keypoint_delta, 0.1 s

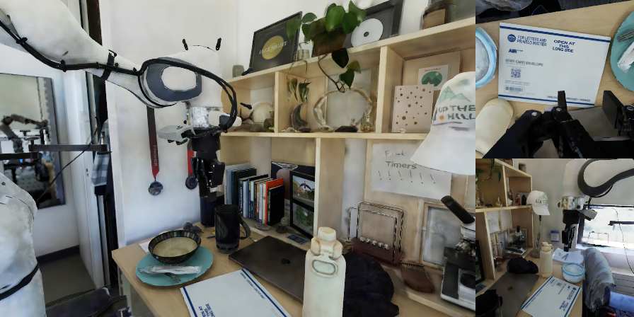R -78 164 571, 1 100 2, -57 -1 82, 43. Camera 502, 0 13 99, 100 1 0

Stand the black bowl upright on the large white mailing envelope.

R496524521492504509487495517
